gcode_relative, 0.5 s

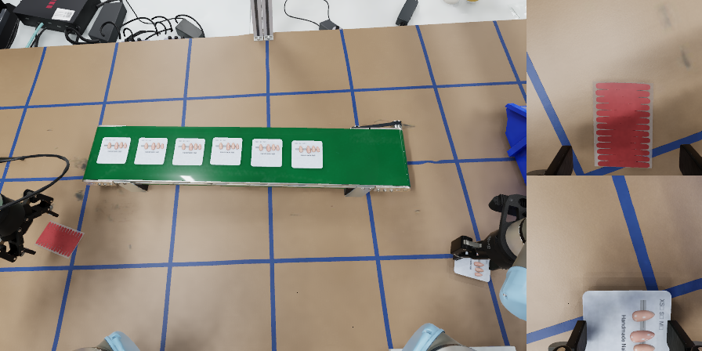R 296 -452 20, 0 0 -100, -32 -95 0, 72. L 383 524 61, 0 0 -100, 93 -36 0, 88. Camera 173 -22 811, 41 4 -91, -2 -100 -5

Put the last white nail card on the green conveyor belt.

T1 G91 G1 X0.4 Y0.1 Z6.1 A0.0 B0.0 C0.0 S63.1
